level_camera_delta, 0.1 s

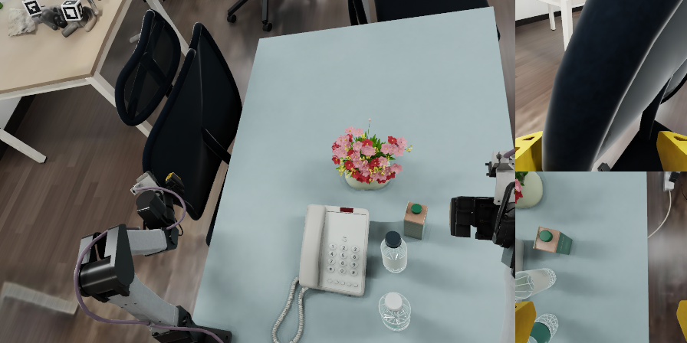R 190 656 234, 7 88 47, 98 2 -18, 94. L -620 868 534, -37 28 89, 90 -12 42, 69. Camera 974, -28 82 49, 95 33 0

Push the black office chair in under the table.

R500500500500500500501 L490498501496501513501
